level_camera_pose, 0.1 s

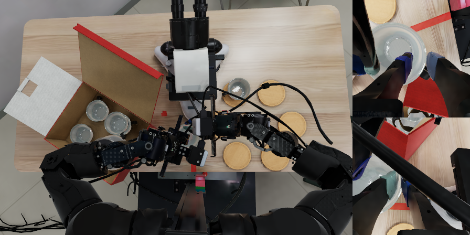R -23 744 82, -85 52 6, -1 -13 99, 6. L -34 752 22, 31 95 0, -33 11 -94, 18. Camera 926, -7 99 14, 100 7 0
R494686271415552506499487599006 L492688256531595500467511406018

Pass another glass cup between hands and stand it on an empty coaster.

R494686271415552506499487599000 L489684256531595500467510406018
